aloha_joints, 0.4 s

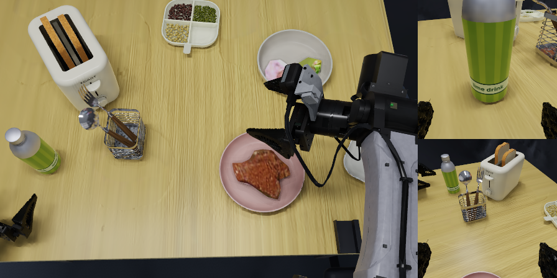R joints -14 85 82 -69 -66 -70, 319 -127 299, 34 86 -38, 93 -38 -1, 93. L joints 72 107 41 -28 77 95, 236 389 72, 92 -33 -21, -35 -94 -2, 93. Camera 40 -28 873, 36 -1 -93, -2 -100 0
[1.252, 1.862, 0.724, -0.490, 1.349, 1.655, 0.99, -0.239, 1.479, 1.425, -1.197, -1.154, -1.220, 0.99]

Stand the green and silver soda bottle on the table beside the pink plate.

[1.253, 1.874, 0.733, -0.523, 1.355, 1.660, 1.00, -0.239, 1.479, 1.425, -1.197, -1.154, -1.220, 1.00]
